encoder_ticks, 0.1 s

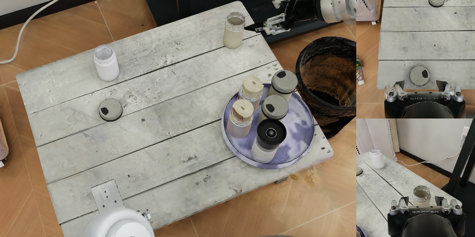R joints -13 42 -24 58 42 -18 -44, 704 -288 423, 58 58 -58, 71 -71 0, 60. L joints -25 -31 88 -130 -136 6 -66, 365 178 377, 35 0 -94, -1 -100 0, 73. Camera 123 156 1265, 42 -18 -89, -39 -92 0
1898,2521,1779,2708,2528,1839,1544,60,1768,1690,3047,565,499,2114,1301,73

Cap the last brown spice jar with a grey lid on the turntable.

1893,2525,1780,2707,2528,1846,1554,71,1773,1685,3049,573,504,2113,1307,78
